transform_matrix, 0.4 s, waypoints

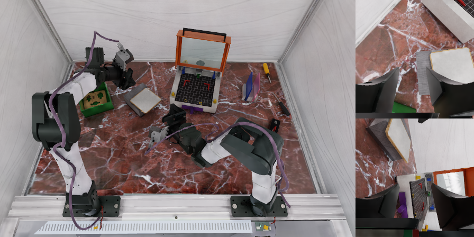R 347 22 113, 80 58 -14, 27 -16 95, 65. L 517 204 130, 57 -63 -52, -77 -63 -8, 51. Camera -120 2 857, 51 -1 -86, 0 -100 1
right matrix: -0.529 0.273 0.804 0.347 0.800 -0.157 0.579 0.022 0.284 0.949 -0.136 0.113; gripper: 0.065
left matrix: 0.282 -0.769 0.574 0.517 -0.443 -0.635 -0.633 0.204 0.851 -0.076 -0.520 0.130; gripper: 0.051

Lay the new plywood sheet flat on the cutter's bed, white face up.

right matrix: -0.743 0.030 0.669 0.367 0.669 0.054 0.741 0.092 -0.014 0.998 -0.060 0.088; gripper: 0.070
left matrix: 0.289 -0.769 0.570 0.517 -0.443 -0.636 -0.632 0.204 0.849 -0.070 -0.524 0.131
